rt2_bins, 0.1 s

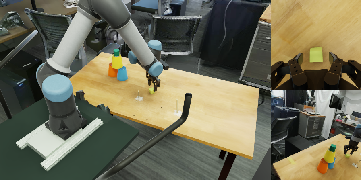R 577 -112 47, 0 0 -100, -47 -88 0, 60. Camera -427 -711 909, 64 47 -61, 59 -81 0

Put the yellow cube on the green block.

0 128 128 126 128 128 128 74
